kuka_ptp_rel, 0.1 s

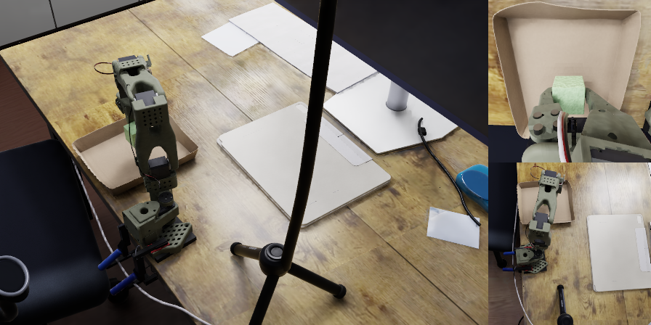R joints -72 0 10 80 19, 60 190 61, 0 -1 -100, -2 -100 1, 33. Camera -318 -604 797, 45 56 -69, 78 -63 0

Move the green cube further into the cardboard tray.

PTP_REL {A1 -0.50, A2 0.99, A3 3.65, A4 -4.94, A5 -0.18}
GRIP(0.0)
